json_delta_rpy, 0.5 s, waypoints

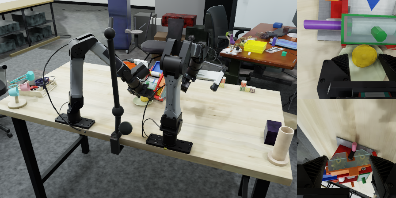R 374 -230 132, 46 29 -84, -89 16 -43, 93. L 328 -1 28, 63 -12 -77, -17 -99 1, 68. Camera -879 -484 740, 81 31 -49, 36 -93 0

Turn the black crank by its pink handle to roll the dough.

{"right": {"position": {"x": 0.0, "y": 0.0, "z": 0.1}, "rotation": {"roll": 0.0, "pitch": -0.1, "yaw": 0.0}}, "left": {"position": {"x": -1.8, "y": -0.7, "z": -2.0}, "rotation": {"roll": 0.3, "pitch": 0.6, "yaw": -0.6}, "grip": 0.64}}
